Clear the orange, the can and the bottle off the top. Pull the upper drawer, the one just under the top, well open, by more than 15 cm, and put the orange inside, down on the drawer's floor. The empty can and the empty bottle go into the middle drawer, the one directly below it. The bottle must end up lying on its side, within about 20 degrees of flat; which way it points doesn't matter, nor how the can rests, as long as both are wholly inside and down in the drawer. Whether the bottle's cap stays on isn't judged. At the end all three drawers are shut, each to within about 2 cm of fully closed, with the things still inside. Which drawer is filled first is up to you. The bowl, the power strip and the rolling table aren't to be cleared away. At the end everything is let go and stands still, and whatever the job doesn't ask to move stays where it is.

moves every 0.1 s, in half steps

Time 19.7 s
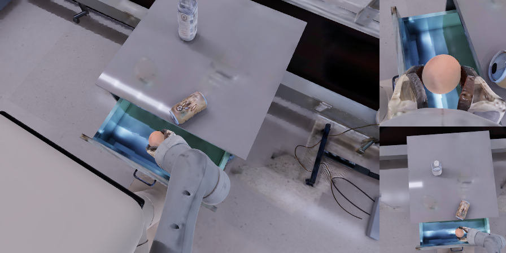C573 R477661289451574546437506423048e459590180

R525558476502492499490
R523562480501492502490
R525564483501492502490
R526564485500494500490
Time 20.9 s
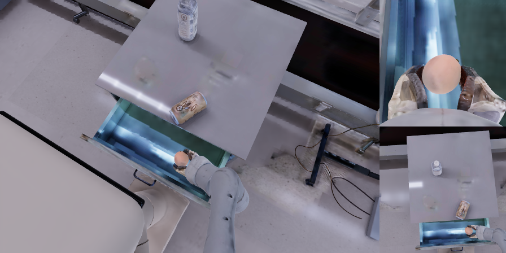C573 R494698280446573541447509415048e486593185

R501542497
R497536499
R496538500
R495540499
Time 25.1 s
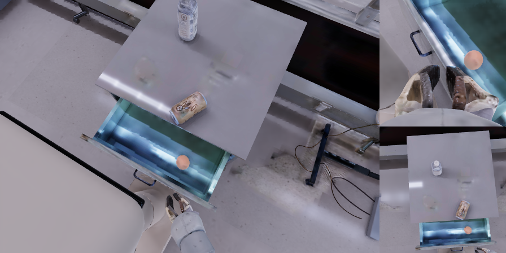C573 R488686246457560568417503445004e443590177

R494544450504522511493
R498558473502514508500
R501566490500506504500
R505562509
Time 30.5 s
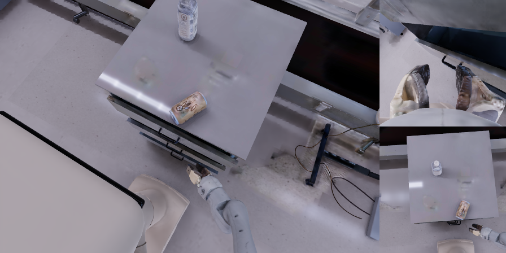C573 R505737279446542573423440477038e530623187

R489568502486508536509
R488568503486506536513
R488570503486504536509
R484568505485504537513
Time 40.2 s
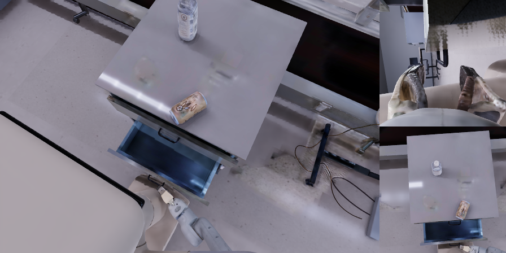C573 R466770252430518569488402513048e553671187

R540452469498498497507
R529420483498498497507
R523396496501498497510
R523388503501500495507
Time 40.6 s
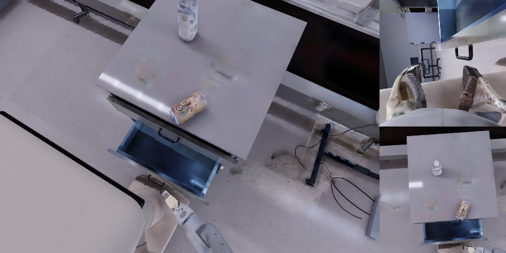C573 R472753249430519569487402514059e546649185

R528390511498504485510
R533392516495508475507
R538392517492508470511
R541394518492506470508
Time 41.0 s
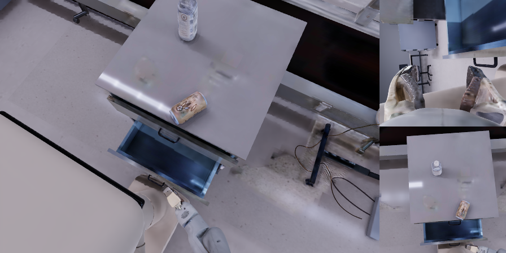C573 R479732253438532571475405520071e521618181

R540394520492506467511
R540394520492506467507
R540394520491506468510
R541394522491506468507
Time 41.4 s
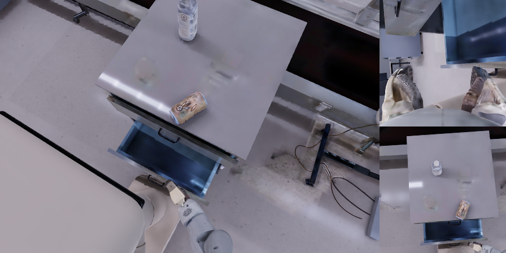C573 R488711257449548572459413529084e486596179

R542394524492504467511
R542394524492504467508
R542392524491504468511
R542390524491504468507
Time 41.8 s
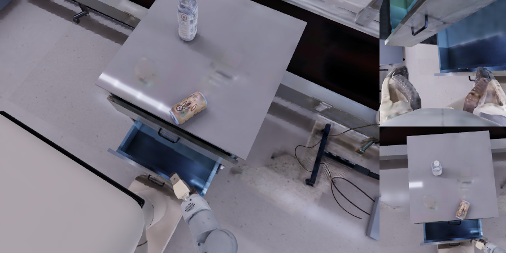C573 R496691261463563569445426538097e457590175

R543390526491504468510
R540390525489506469507
R538390529489504469511
R536390532489504469508
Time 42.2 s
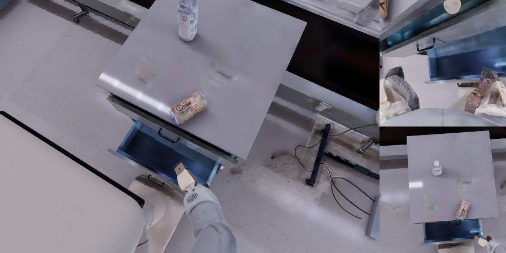C573 R505669265481575563433443547109e443592172

R526396547487504470512
R514400559486502469509
R499418568486500469507
R489432572485500471500
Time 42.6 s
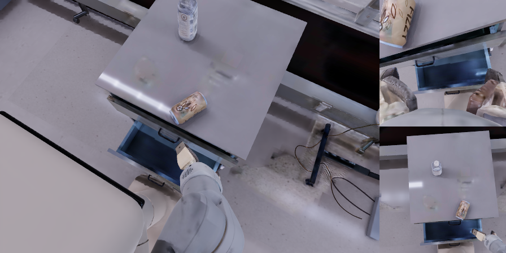C573 R509651276501584555425464556120e441592173

R478452569487500478500
R474464566490500483500
R471476564488500484500
R469480565488498484500
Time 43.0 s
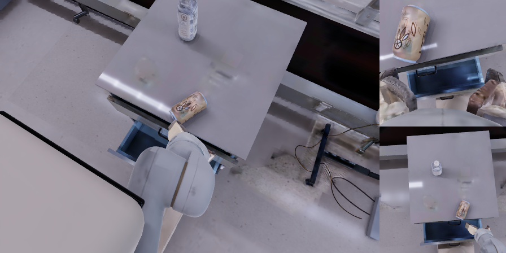C573 R505644288514587546423480560121e446591176

R465486567491498485500
R465490563493498488500
R473496541494496494500
R478496534494498494500
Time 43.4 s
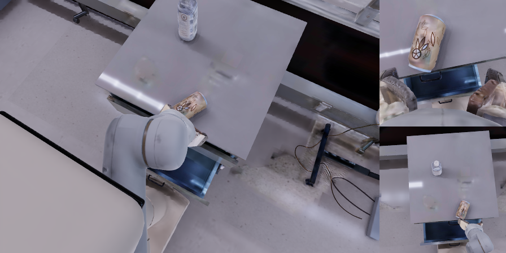C573 R501642298521588542422490561121e455590181

R481494535493500492500
R476496538494496494500
R481498530495498496500
R488500519
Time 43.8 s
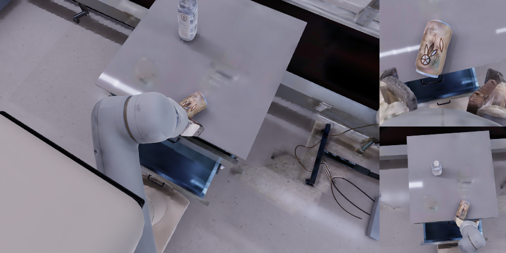C573 R498641303525589538422496562121e464590185

R489498516
R492498514499498498500
R490498515498498497500
R489500513
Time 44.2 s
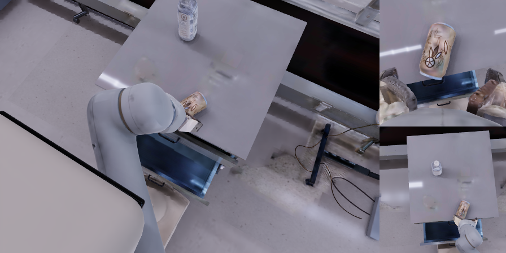C573 R497640306527589537422498562121e469590187

R489500513499498498500
R493498511
R493498511499498498500
R492498510498500497500
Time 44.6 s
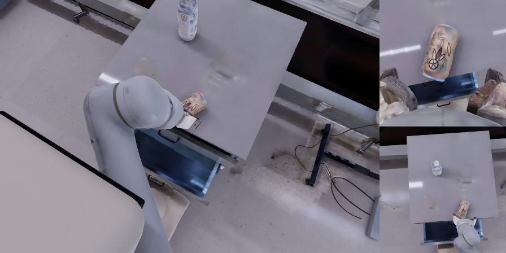C573 R496640307528589536422499562121e472590189

R492500507
R494500506
hold
hold
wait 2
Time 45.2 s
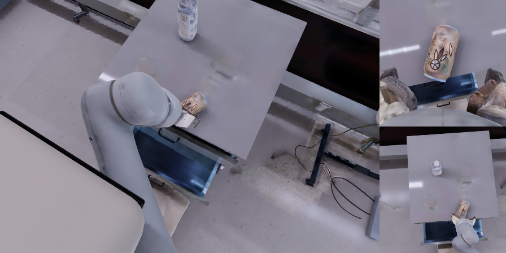C573 R495640308529589536422500562121e474590190

hold
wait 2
R504518507
R510534513
R513548518
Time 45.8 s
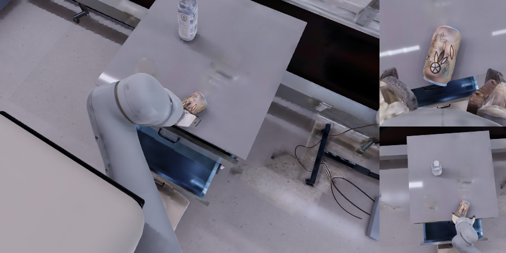C573 R497644310529589536422500562121e476590192

R514554520
R514556520
R516556519
R513550518
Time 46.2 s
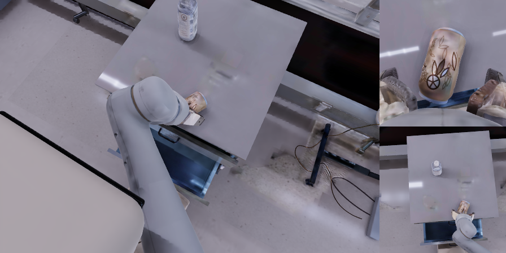C573 R500654314529589536422500562121e483591195

R511544514
R508534514498498501494
R507530512498498501494
R504518507501500502460
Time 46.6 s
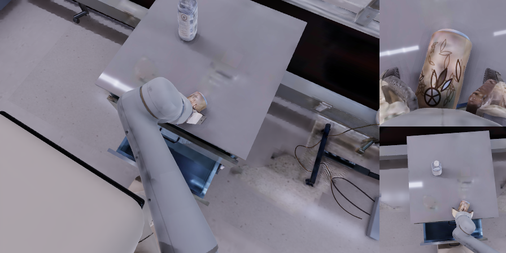C573 R501661317528589536421500561110e488592198

R503508501501500502460
R503502498500500500460
R503502498500500500460
R503502498500500500460
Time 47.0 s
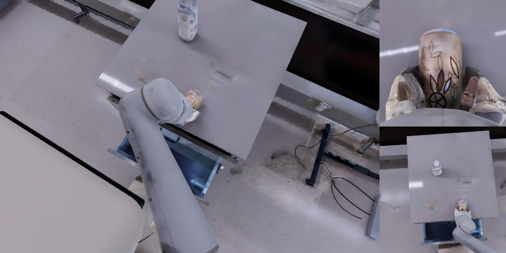C573 R501661317528589537421499561062e488592199

R504502495499502498460
R502500496499502498460
R502500499500500500460
R496476493
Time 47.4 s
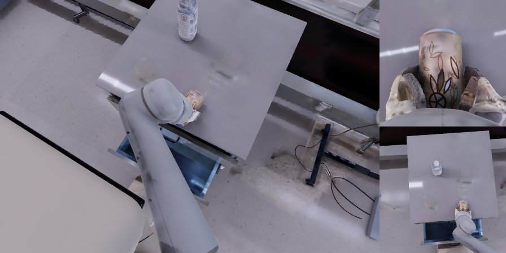C573 R502661316528589536421500561061e487592198

R494450485
R494434485
R494434485
R495460491
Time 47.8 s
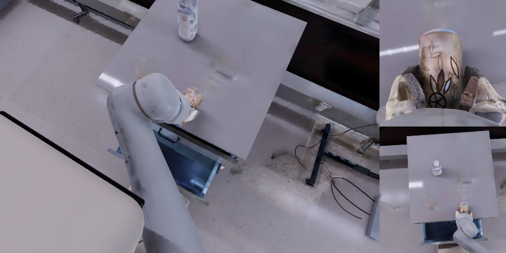C573 R500650313528589536421500561061e482591195

R499484498
hold
hold
R495500480496490500490
R489500462493478500490
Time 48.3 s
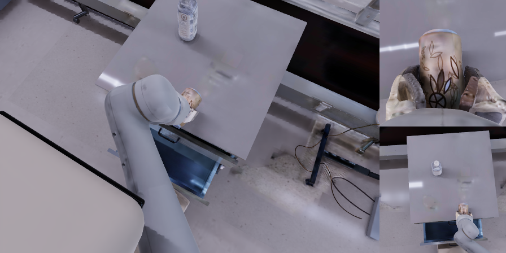C573 R499649311525590536417500556061e478590192

R491498445493472500490
R489500434493468500490
R491500431495470499490
R490500432495468499490
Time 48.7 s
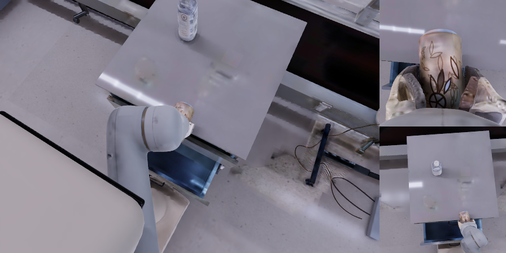C573 R495650298514592536405502532061e461590183

R490502436495468499490
R492506440496468498490
R492514444496466498490
R494518447497464499490
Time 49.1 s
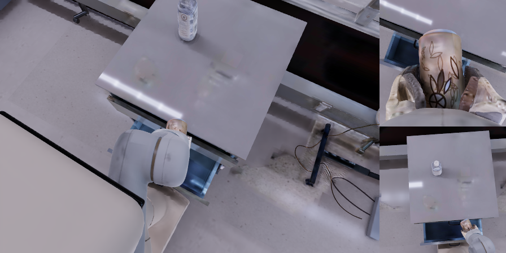C573 R493652286505593536400503506061e449591177

R496524454497464499490
R499528459500466500490
R497536464500464500490
R501540467500464500490
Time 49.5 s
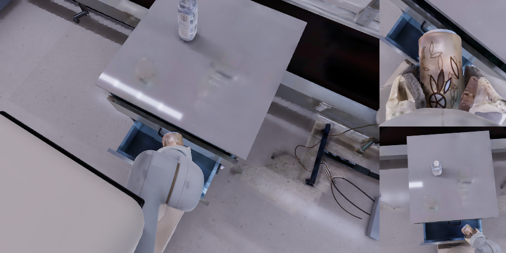C573 R492659278495593535402503479061e447592173

R504546475501464502490
R507550477501464502490
R508556482501462502490
R511562487504464502490
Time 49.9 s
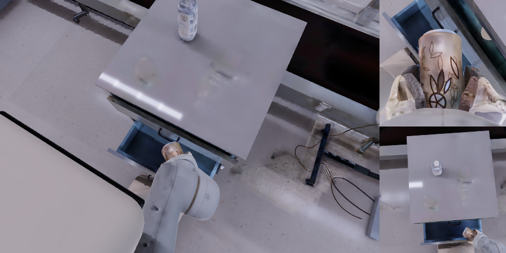C573 R493669274485593534412503452061e453593172

R513566490504464502490
R513568490504464502490
R510568494505464504490
R512570493507464503490
